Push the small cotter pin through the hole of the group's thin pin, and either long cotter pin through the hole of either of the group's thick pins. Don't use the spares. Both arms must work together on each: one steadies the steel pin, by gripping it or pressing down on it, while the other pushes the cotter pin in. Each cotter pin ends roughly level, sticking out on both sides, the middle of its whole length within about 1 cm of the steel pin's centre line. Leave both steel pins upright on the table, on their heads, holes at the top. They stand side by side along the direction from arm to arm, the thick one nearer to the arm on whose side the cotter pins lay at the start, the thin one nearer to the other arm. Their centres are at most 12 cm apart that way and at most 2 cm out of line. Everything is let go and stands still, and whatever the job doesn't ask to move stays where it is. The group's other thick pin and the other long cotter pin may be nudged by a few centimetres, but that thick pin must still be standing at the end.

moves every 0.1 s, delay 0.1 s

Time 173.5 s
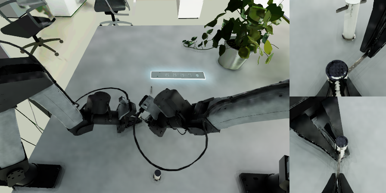C551 R502629324440573533548500588005 L497637329589543517520499402014

R490487505501490503496 L499500503
R487489504502494504496 L499500503
R487490503501496504496 L500500502
R486490505501496504496
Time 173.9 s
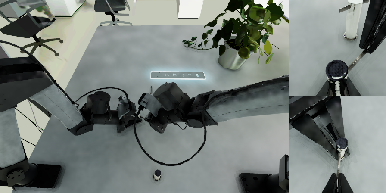C551 R502628325440574530544500590005 L496637330588543519521499402014

R485490506501496504496
R483490507502496504496
R483491508502497504496 L501500498
R490495506502498502496 L501500497
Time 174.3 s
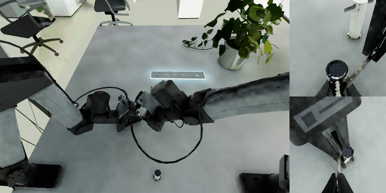C551 R498625326437572529543501590005 L496637331588543520523499403014

R496501503 L501500498
R499503502 L501500498
R499502502
R500503502
R500503502
R500502502
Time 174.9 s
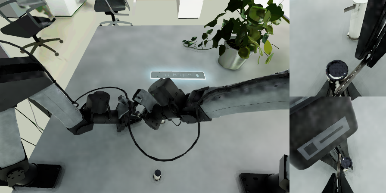C551 R497626327437572529543500590005 L496637331588543520523499403014

hold
hold
hold
hold
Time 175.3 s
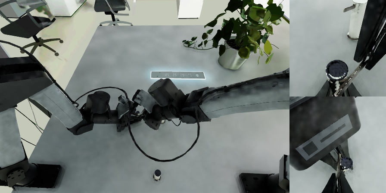C551 R497626327437572529542499591005 L496637331588543520523500403014

hold
R507500495
R515500491
R523502487499501500496
